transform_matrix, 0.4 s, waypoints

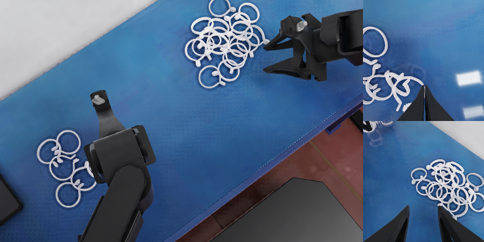R 501 -183 83, 48 59 -65, 77 -63 0, 40. L 526 131 41, 21 -2 -98, -26 -97 -4, 1. Base. Camera 328 142 885, 21 -15 -97, -59 -80 0
right matrix: 0.407 0.774 0.485 0.501 0.502 -0.633 0.589 -0.183 0.763 0.003 -0.646 0.083; gripper: 0.040
left matrix: 0.944 -0.256 0.210 0.526 -0.258 -0.966 -0.017 0.131 0.208 -0.038 -0.977 0.041; gripper: 0.001
base: 0.000 0.000 0.000

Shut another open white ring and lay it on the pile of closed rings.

right matrix: 0.339 0.737 0.585 0.495 0.506 -0.667 0.547 -0.174 0.793 0.110 -0.599 0.082
left matrix: 0.945 -0.259 0.203 0.531 -0.262 -0.965 -0.011 0.129 0.198 -0.043 -0.979 0.048; gripper: 0.000
base: 0.000 0.000 -0.001
